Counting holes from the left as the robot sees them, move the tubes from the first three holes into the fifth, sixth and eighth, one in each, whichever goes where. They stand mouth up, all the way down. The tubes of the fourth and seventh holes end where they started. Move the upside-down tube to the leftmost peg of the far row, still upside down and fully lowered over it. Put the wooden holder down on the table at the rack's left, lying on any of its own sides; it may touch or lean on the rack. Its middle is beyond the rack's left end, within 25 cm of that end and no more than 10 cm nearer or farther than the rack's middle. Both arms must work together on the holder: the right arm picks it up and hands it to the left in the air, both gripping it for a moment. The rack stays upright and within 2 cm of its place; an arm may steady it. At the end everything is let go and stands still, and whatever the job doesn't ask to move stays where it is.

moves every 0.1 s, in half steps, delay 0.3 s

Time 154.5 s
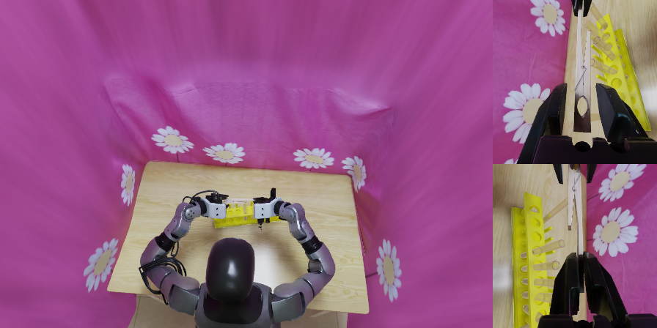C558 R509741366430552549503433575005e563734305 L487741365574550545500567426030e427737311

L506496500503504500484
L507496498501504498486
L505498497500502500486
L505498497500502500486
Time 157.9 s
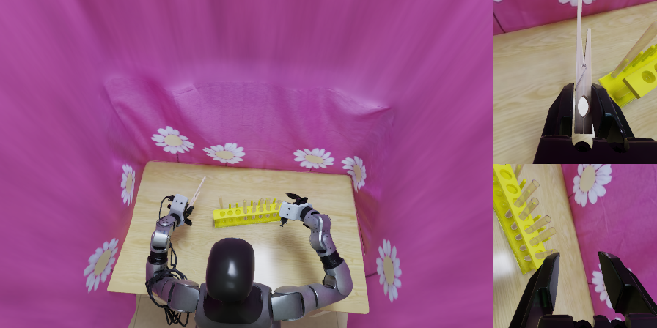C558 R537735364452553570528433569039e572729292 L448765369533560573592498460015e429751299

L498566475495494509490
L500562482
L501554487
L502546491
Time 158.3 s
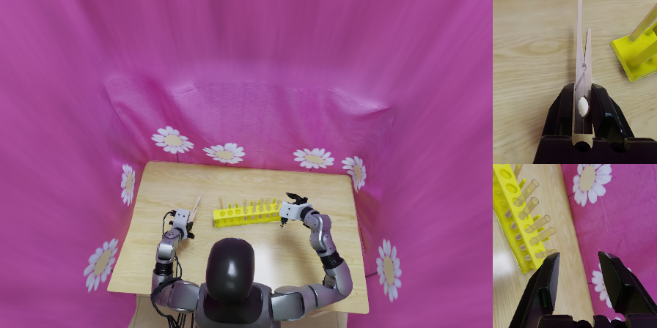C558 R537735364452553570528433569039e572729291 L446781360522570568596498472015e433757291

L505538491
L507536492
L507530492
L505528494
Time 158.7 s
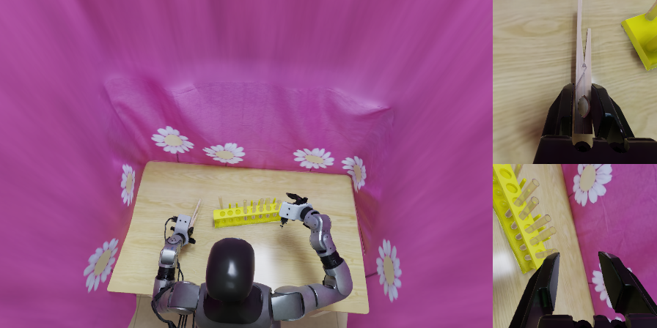C558 R537735364452553570528434569039e572729291 L445790358519571568596500474015e434759286

L505520494
L507512495
L508508494
L507508492
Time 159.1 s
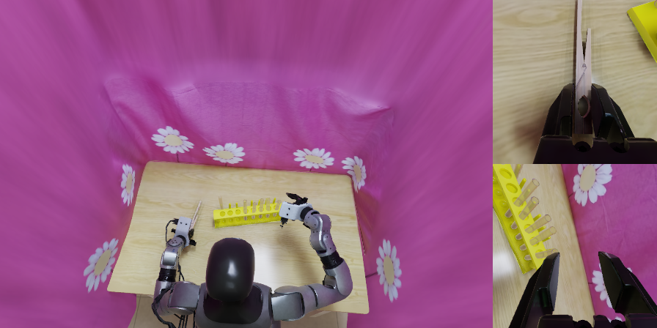C558 R537735364452553570528434569039e572729291 L445794358519570569596500474015e435760284

L507506492
L507506492
L507504495
L505502497
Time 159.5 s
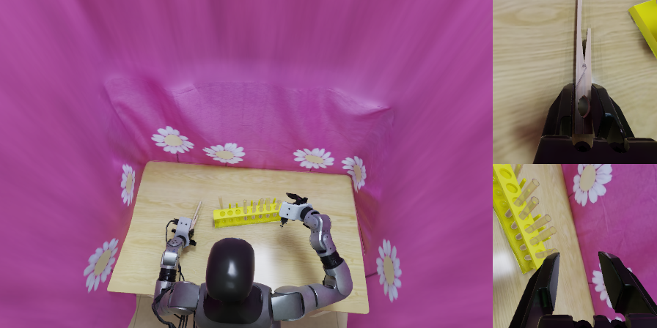C558 R537735364452553570528434569039e572729291 L445794358519570569596500473015e435760284

hold
hold
hold
hold
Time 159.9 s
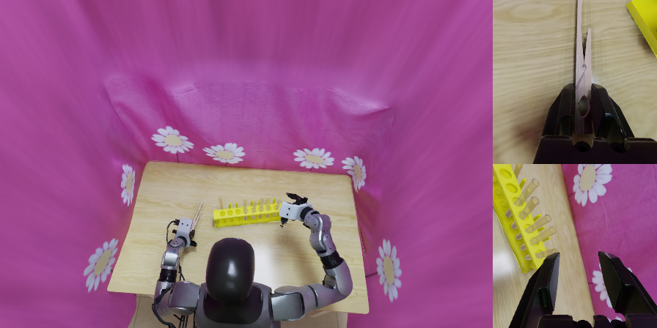C558 R537735364452553570528434569039e572729291 L446795357519571568596500472015e435760284

L500500500500500500514
L500500500500500500505
L500498500500500500514
L500498500500500500509
L498474493498500499514
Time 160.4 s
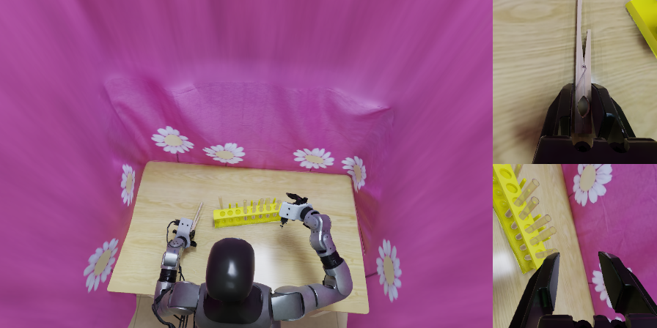C558 R537735364452553570528434569039e572729291 L446795357519571568596500472019e435760283

L495450488498500499508
L493416481500500497515
L491396476501500498512
L494408479500500500512
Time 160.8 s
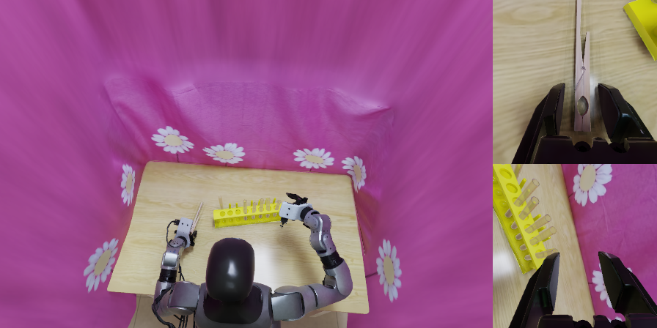C558 R537735364452553570528434569039e572729291 L446794357519571568596501472034e435760283

L494430479497500500506
L495468485
L498488490
hold
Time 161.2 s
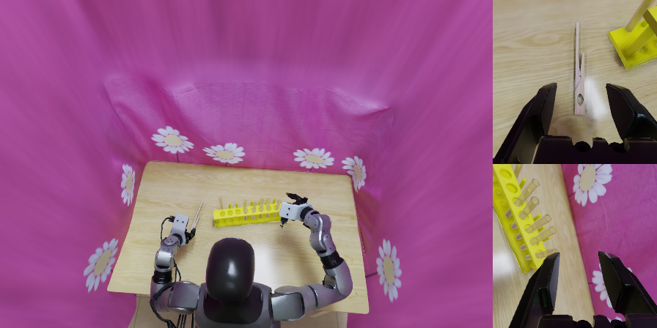C558 R537735364452553570528434569039e572729291 L445777354520570569596501472053e432758287

hold
hold
hold
hold
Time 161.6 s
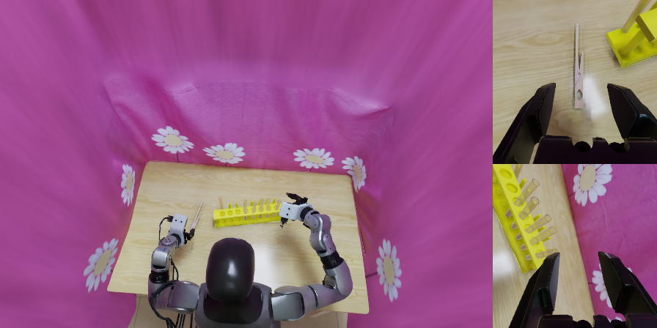C558 R537735364452553570528434569039e572729291 L445774352520571568596500472054e431757288

hold
hold
hold
hold
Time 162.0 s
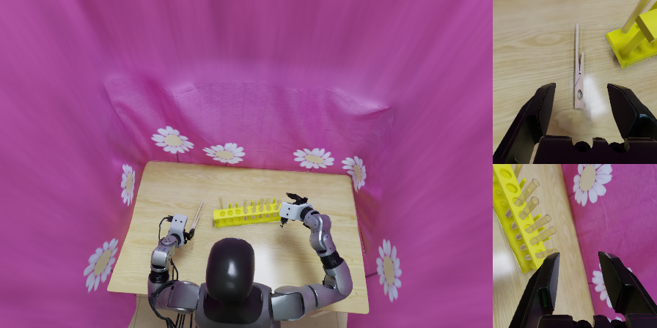C558 R537735364452553570528434569039e572729291 L445774352520571568596500471054e431756288

hold
hold
hold
hold
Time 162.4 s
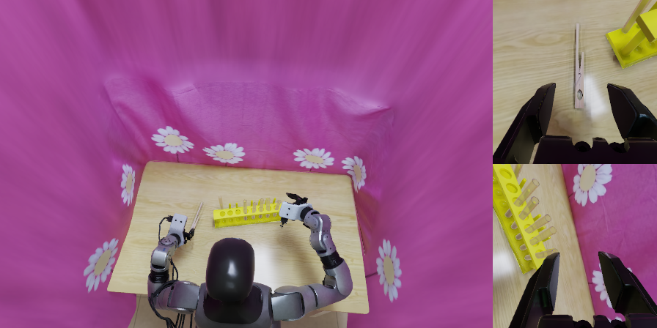C558 R537735364452553570528434569039e572729291 L445774352520571568596500472054e431756288

hold
hold
hold
hold
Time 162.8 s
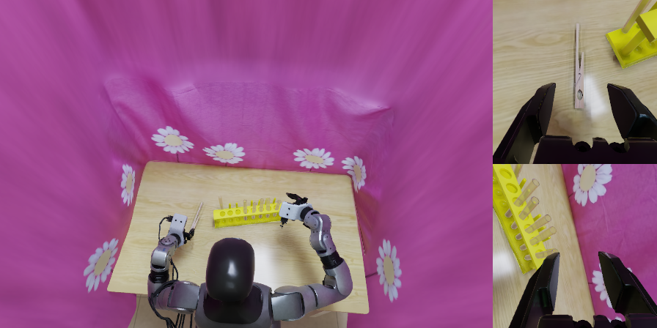C558 R537735364452553570528434569039e572729291 L445774352520571568596500472054e431756288

done
